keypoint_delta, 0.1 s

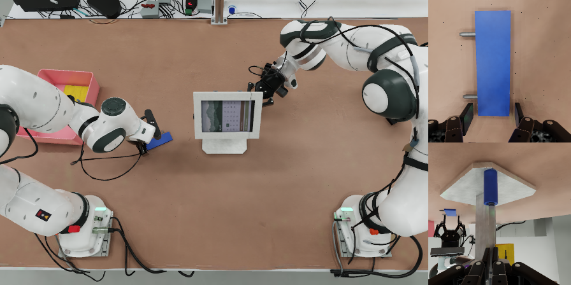R 133 897 488, -67 34 -66, 71 1 -71, 8. L -301 1024 372, 0 100 0, 43 0 -90, 58. Camera 1036, 0 93 36, 100 0 0

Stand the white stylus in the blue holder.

R496502500505501493495501504 L500500500498500504502500496
